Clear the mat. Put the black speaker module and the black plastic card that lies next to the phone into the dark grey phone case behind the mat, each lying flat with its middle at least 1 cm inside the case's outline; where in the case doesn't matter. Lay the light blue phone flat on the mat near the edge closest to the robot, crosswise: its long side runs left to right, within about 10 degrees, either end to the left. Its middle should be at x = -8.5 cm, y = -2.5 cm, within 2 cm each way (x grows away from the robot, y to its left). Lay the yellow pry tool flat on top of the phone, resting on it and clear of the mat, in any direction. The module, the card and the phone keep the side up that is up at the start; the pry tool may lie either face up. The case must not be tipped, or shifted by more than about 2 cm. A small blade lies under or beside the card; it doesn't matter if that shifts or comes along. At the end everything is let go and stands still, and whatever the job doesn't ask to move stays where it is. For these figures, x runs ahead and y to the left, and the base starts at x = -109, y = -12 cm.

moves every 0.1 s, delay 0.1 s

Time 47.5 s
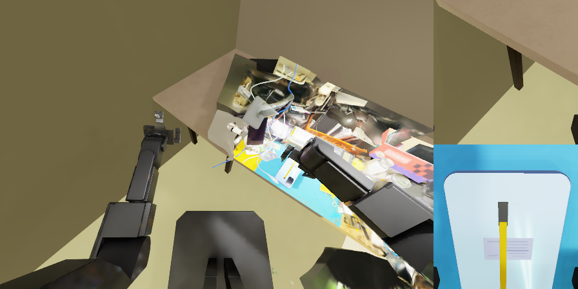C559 R586645308500600501575501434096e618583247 L443630350492555583599513500099e436605233

R498509495
R497512495
R497511497
R496512497
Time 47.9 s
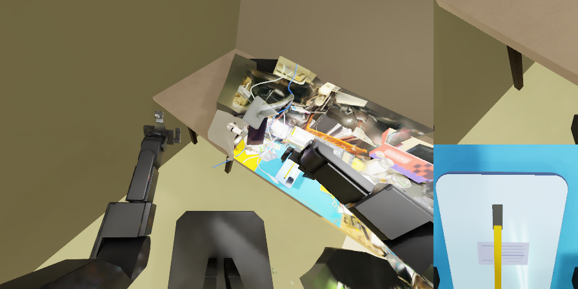C559 R587646308501600502576500435096e618583246 L443630350492555583599513500099e436605233

R496509497
R496507496
R496505498
R496505498
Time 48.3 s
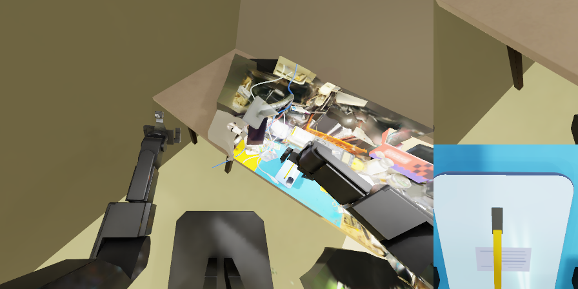C559 R587648308501600502576501435096e617584246 L443630350492555583599513500099e436605233

R496505498499501501465
R497504498499501501465
R495504498499500501479
R497503497499500500489
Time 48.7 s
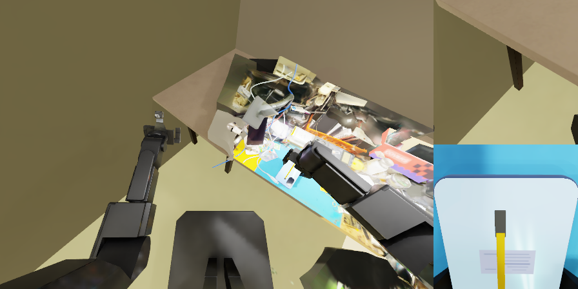C559 R587648308501600502575501434074e617584246 L443630350492555583599513500099e436605233

R497503497499500500489
R497503498499500501489
R497498499
R497493498
R498481500
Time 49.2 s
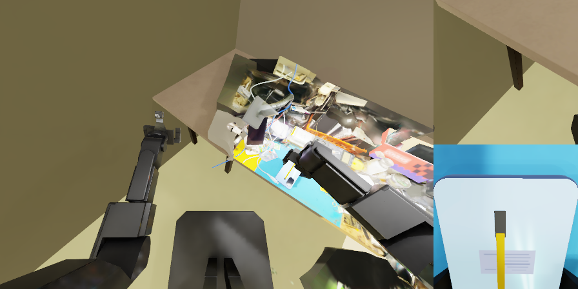C559 R587648307500600500574500433074e617584246 L443630350492555583599513500099e436605233

R499471501
R501470503504490498490
R500473506505483498490e522475510
R497483499503478499490e521474509
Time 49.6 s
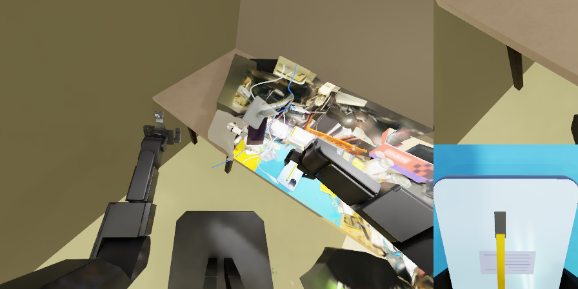C559 R585641304499600498578500438073e621580247 L443630350492555583599513500099e436605233

R498488499502474499490
R499491498501474499490
R499493498502474499490
R499493497502475499490
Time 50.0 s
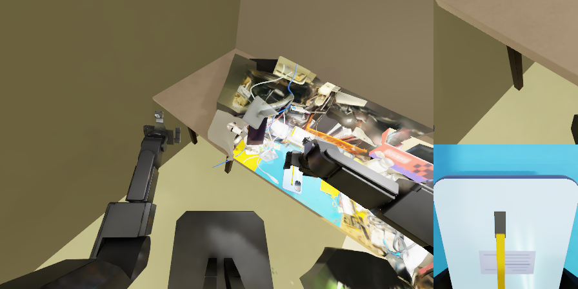C559 R582639302499600498597501475073e628571249 L443630350492555583599513500099e436605233

R500493497502475499490
R500494499502474499490e513477509
R501494500502475498490e512477510
R501494499501475498490
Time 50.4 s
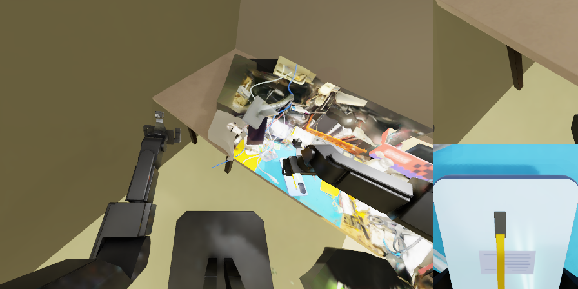C559 R580639299499600498599502512073e632565251 L443630350492555583599513500099e436605233

R500496498502475499490
R501498498502474499490
R504498500502475498490
R505500502502476498490
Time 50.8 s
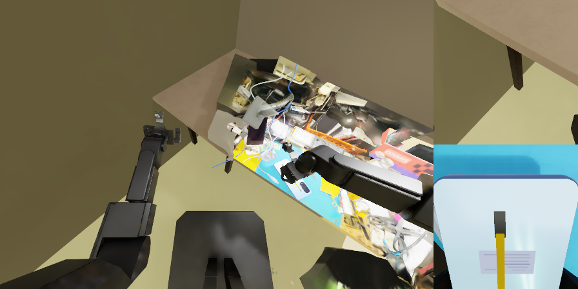C559 R577640297497600498587503549073e634560253 L443630350492555583599513500099e436605233

R506502502502476498490
R509508502501480497490
R509512503501484497490
R508512504501492498490
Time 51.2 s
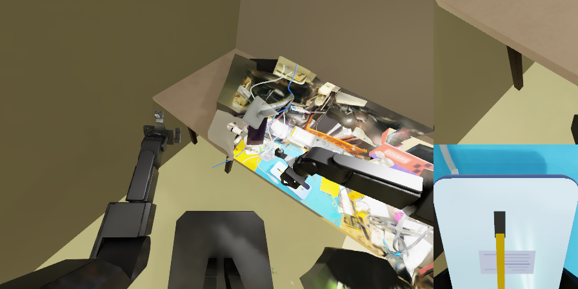C559 R577642296498600499570503571073e635558255 L443630350492555583599513500099e436605233

R506509505
R502504505
R500501504
R500499503
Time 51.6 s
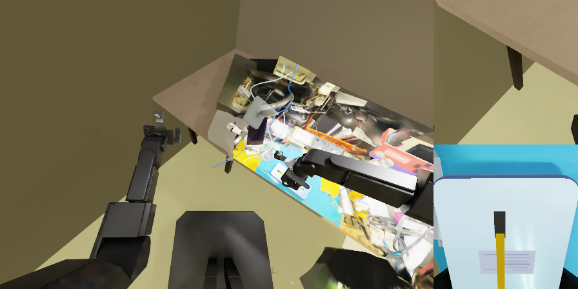C559 R579646296499600498568502573073e634558256 L443630350492555583599513500099e436605233

R501499503
R501499503
R501498503
R500498503
R500498503
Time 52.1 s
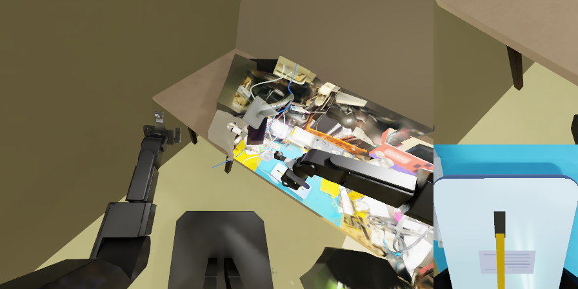C559 R579646296499600499567502574073e634558256 L443630350492555583599513500099e436605233

R500499502
hold
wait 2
R501502503
R501505506
